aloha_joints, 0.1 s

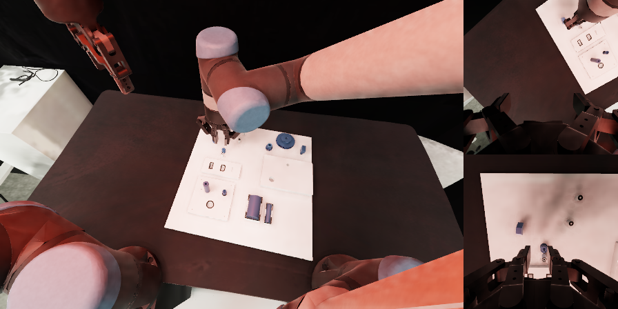R joints -157 -79 122 -133 -90 33, 374 57 65, -1 0 -100, -17 -99 0, 24. L joints -205 -117 115 -89 -89 18, 332 248 309, 2 1 -100, -67 -74 -2, 85. Camera 26 23 548, 52 0 -85, 3 -100 2
[-3.577, -2.044, 2.009, -1.552, -1.552, 0.307, 1.00, -2.737, -1.377, 2.135, -2.323, -1.569, 0.576, 0.29]

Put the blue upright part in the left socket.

[-3.577, -2.044, 2.009, -1.552, -1.552, 0.307, 1.00, -2.732, -1.379, 2.105, -2.294, -1.569, 0.581, 0.29]
